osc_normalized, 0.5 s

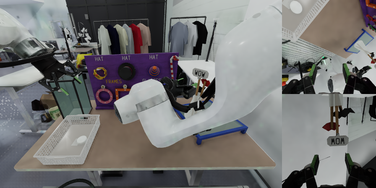R 432 -214 327, 58 -82 1, 82 58 0, 60. L 405 283 333, -3 -59 -81, 72 -58 39, 60. Camera -74 -17 558, 88 2 -48, 1 -100 -4

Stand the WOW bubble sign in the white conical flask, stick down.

done
